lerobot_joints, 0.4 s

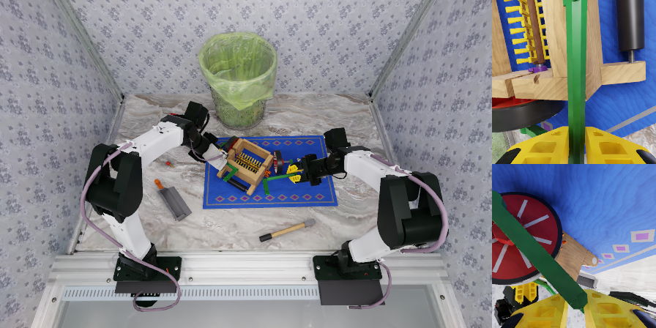R joints 6 90 48 -31 -46 85, 284 -154 93, 13 73 -67, -92 -17 -36, 10. L joints -21 107 77 -41 18 109, 369 110 88, 17 -39 -90, -70 60 -39, 9. Camera -112 -2 853, 50 0 -87, 0 -100 -1
{"right_j1.pos": 6.0, "right_j2.pos": 89.8, "right_j3.pos": 48.3, "right_j4.pos": -31.3, "right_j5.pos": -45.7, "right_j6.pos": 84.6, "right_grip.pos": 11, "left_j1.pos": -21.1, "left_j2.pos": 106.7, "left_j3.pos": 76.8, "left_j4.pos": -41.3, "left_j5.pos": 18.3, "left_j6.pos": 108.7, "left_grip.pos": 10}

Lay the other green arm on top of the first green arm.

{"right_j1.pos": 6.0, "right_j2.pos": 89.8, "right_j3.pos": 48.3, "right_j4.pos": -31.3, "right_j5.pos": -45.7, "right_j6.pos": 84.6, "right_grip.pos": 0, "left_j1.pos": -21.5, "left_j2.pos": 108.8, "left_j3.pos": 81.3, "left_j4.pos": -46.3, "left_j5.pos": 18.4, "left_j6.pos": 108.2, "left_grip.pos": 0}
